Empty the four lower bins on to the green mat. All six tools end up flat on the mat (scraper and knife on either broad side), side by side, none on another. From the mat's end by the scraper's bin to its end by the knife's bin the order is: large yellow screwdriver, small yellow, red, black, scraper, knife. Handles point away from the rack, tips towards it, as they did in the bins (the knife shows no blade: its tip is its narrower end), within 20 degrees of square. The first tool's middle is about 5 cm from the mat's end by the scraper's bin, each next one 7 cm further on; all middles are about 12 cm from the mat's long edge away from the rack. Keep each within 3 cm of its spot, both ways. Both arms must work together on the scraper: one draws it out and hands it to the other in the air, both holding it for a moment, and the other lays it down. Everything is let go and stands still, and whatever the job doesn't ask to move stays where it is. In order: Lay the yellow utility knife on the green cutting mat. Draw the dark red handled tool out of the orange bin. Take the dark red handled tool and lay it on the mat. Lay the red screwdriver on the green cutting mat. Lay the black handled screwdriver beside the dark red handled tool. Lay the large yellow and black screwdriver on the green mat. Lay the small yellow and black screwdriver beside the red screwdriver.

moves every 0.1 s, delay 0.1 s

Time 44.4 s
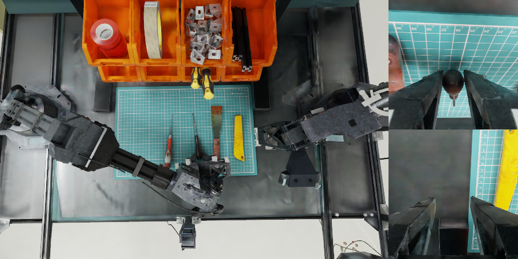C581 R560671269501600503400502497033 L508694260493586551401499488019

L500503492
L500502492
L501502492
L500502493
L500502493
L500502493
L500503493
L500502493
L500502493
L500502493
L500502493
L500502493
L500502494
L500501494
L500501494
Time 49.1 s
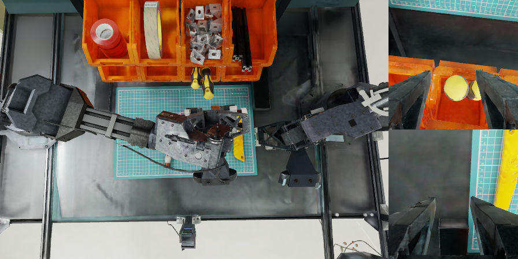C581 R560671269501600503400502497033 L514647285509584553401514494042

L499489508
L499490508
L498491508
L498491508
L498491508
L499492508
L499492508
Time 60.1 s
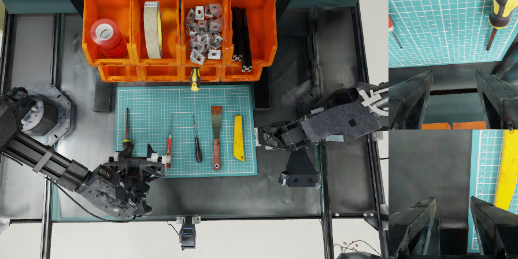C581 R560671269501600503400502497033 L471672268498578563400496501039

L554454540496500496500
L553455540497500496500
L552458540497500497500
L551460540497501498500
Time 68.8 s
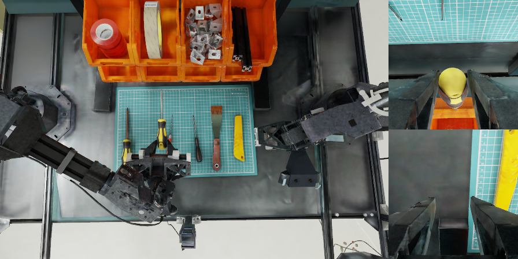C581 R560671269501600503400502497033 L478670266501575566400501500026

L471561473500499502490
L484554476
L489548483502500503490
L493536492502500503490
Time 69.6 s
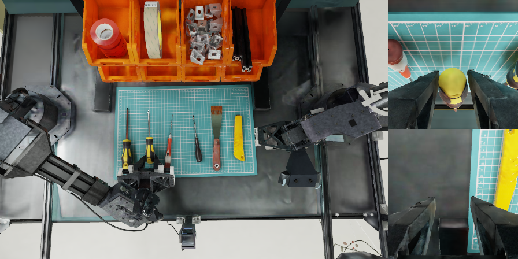C581 R560671269501600503400502497033 L471691258500575566400502497026

L495510498502501502490
L495509499502501502490
L495509499502501503490
L495509499502501503490
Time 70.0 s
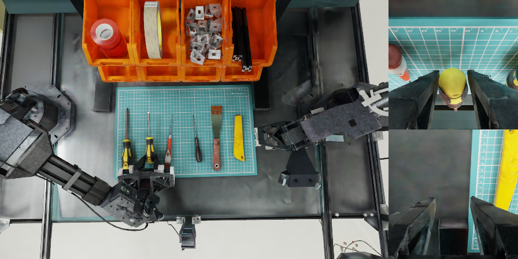C581 R560671269501600503400502497033 L471692259500575566400502497026

L495509499502501503490
L496509498502501503490
L496509498502501503490
L495508498502501503490
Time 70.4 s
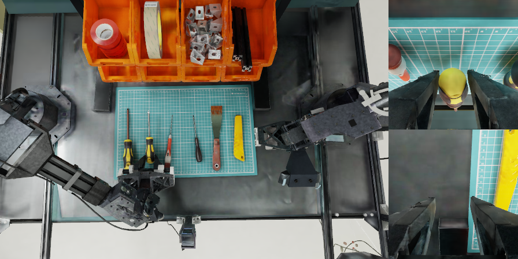C581 R560671269501600503400502497033 L471692259500575566400502497026

L496508498501501503490
L496508498501501503490
L496508498501501502490
L496508498502501502490
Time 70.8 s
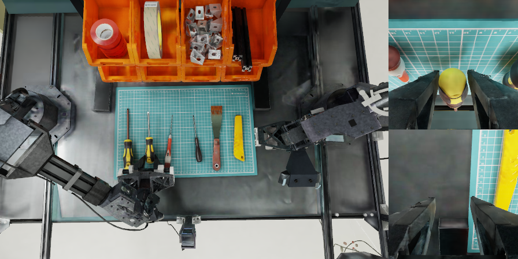C581 R560671269501600503400502497033 L471692259499575566400502497026

L497507498502501502490
L496507499502501503490
L496508499502501503490
L496507499502501502490
L496508499502501502490
L496508498501501502490
L496508499502502503490
L496507498502501503490
L496507499502501503490
L496508499502501502490
L496508498501501502490
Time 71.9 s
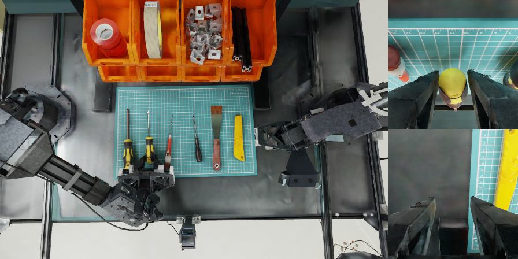C581 R560671269501600503400502497033 L471692259499575566400502497026

L496508498501501503490
L496507498502501502490
L495507499502501503490
L496507499502501503514
L496507499502501503510
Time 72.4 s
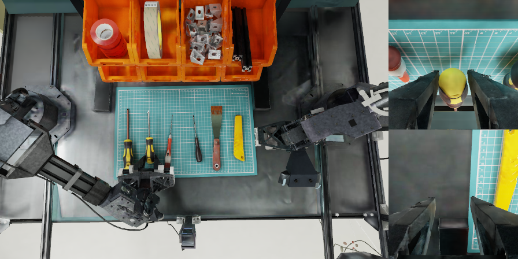C581 R560671269501600503400502497033 L471692258499575566400502497026

L496508499502501503507
L496508498502502502500
L496508498501502502500
L496508498501501502500
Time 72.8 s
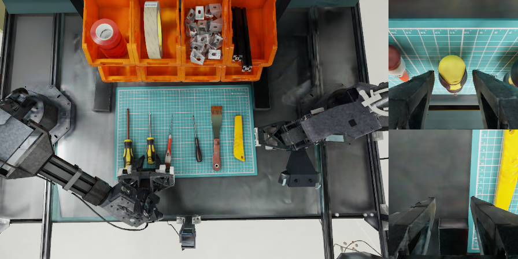C581 R560671269501600503400502497033 L471692259500575566400502497035

L496500498502501503500
L496493499502501503500
L495476498
L495461497
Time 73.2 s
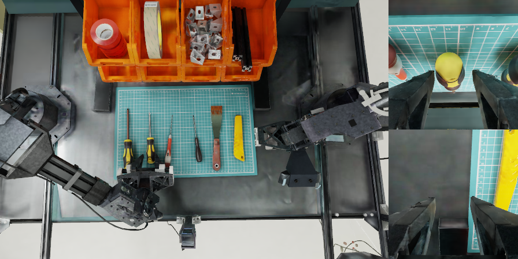C581 R560671269501600503400502497033 L470690260498574567400500497035

L476459502
L458466508
L442475512
L435480514
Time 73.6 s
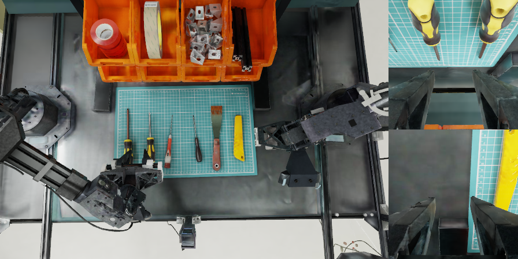C581 R560671269501600503400502497033 L461677262499575566400501497035

L441485513
L449489512
L464495509502501502500
L475498506502501502500
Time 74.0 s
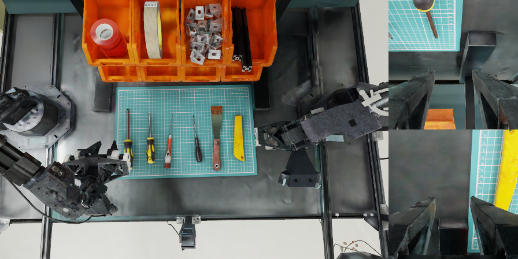C581 R560671269501600503400502497033 L443670267500575566400502497035

L486502502502501503500
L493504500502501503500
L496505499502501503500
L496505499502501503500
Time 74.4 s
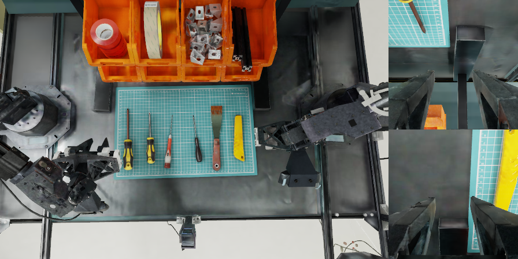C581 R560671269501600503400502497033 L439669269500576565400502497035

L496505499502501503500
L496505499502501503500
L497505499502501503500
L496505499502501503500
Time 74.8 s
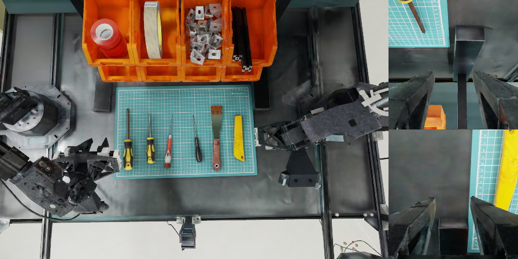C581 R560671269501600503400502497033 L439669269500576565400502497035

L497505499502501502500
L496505499502501503500
L497505499502501503500
L497505499502501502500
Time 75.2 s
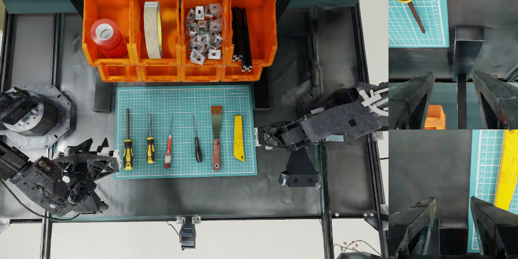C581 R560671269501600503400502497033 L439669269500576565400502497035

L497505499502501502500
L497505499502501503500
L497505499502501503500
L497505499502501503500
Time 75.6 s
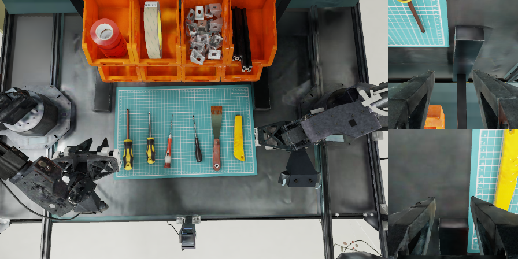C581 R560671269501600503400502497033 L439669269500576565400502497035

L497506498502501503500
L497506498502501502500
L498506499502501503500
L497505499502501503500
L497505498502501503500
L497505498502501503500
L498505498502501502500
L498505499502501502500
L498505498502502503500
L498505499502501503500
L498505499502501502500
L497505499502501502500
L497505498502501503500
L498506499503501503500
L498506499503501503500
L498506499502501503500
L498505499502501503500
L498505498502501502500
L498505498502501502500
done
